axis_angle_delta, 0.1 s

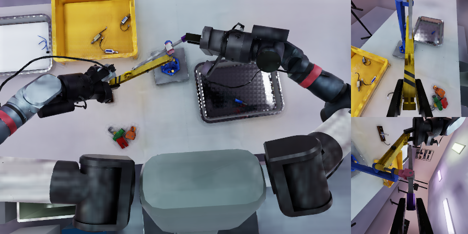R 396 -17 332, 35 90 -26, -9 31 95, 18. L 306 240 216, 25 -66 -71, -94 -35 0, 20. Camera 64 52 1138, 11 -1 -99, -8 -100 0

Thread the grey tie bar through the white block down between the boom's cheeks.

right position: -0.7 1.9 -0.6; rotation: -0.26 -0.74 0.63 0.4; gripper: 0.0
left position: 0.0 0.0 0.0; gripper: 0.0
